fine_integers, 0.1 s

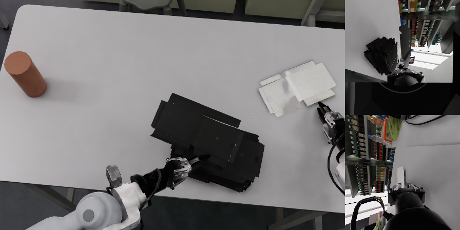R 646 -419 25, 85 32 -43, -37 -22 -90, 24. L 411 -102 175, 58 -79 -22, 27 -8 96, 1. Camera 141 -54 1117, 36 5 -93, 14 -99 0
64647,-41893,2484,-17794,11299,-8013,2441,41074,-10178,17527,16624,7069,3300,55

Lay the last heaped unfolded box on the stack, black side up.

64771,-41948,2173,-17782,11336,-7952,2370,41074,-10178,17527,16622,7057,3301,0
